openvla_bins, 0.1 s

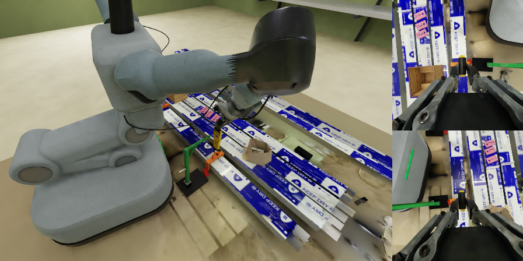R 112 -8 892, -22 40 89, 80 -44 40, 18. L -290 -366 1261, 26 86 43, -81 44 -38, 18. Camera 973, 0 -71 -71

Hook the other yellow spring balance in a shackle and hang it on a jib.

127 126 125 128 128 128 0 127 125 124 129 130 130 4
